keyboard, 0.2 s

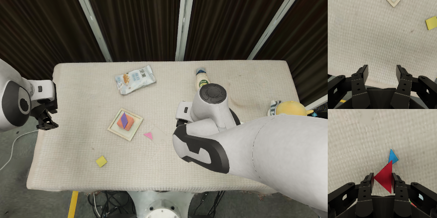R 122 778 245, 0 100 0, 27 0 96, 31. L -415 682 271, 0 100 0, 28 0 -96, 51. Camera 850, -1 91 41, 100 1 0

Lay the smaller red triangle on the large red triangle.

R> d27 w8 e2 x31
